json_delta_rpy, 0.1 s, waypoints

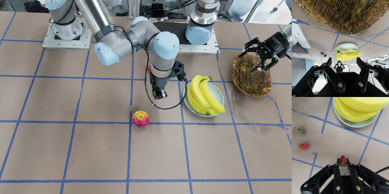R 443 108 79, 0 0 -100, 94 35 0, 28. L 323 508 161, 25 -66 -71, 94 35 0, 87. Camera 869 13 802, -49 6 -87, 1 100 6

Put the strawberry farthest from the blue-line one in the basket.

{"right": {"position": {"x": -0.8, "y": 0.9, "z": 24.1}, "rotation": {"roll": 0.2, "pitch": 0.1, "yaw": -0.1}, "grip": 0.00}, "left": {"position": {"x": -0.6, "y": 0.1, "z": 0.0}, "rotation": {"roll": -0.4, "pitch": -0.1, "yaw": 0.1}, "grip": 1.00}}
